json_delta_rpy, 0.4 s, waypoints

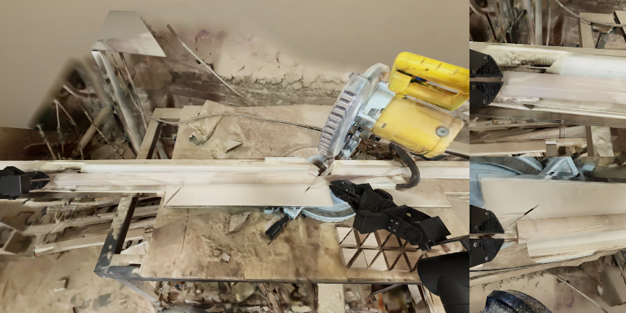R 622 -54 151, 50 72 -48, 55 16 82, 8. L 216 769 155, 60 23 -76, -65 -41 -64, 7. Camera 131 48 749, 57 29 -77, 45 -89 0

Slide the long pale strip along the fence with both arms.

{"right": {"position": {"x": 10.8, "y": 11.4, "z": -2.2}, "rotation": {"roll": -2.5, "pitch": -0.9, "yaw": 2.2}, "grip": 0.00}, "left": {"position": {"x": -6.7, "y": 16.2, "z": -4.4}, "rotation": {"roll": 2.1, "pitch": 1.2, "yaw": -0.4}, "grip": 0.00}}
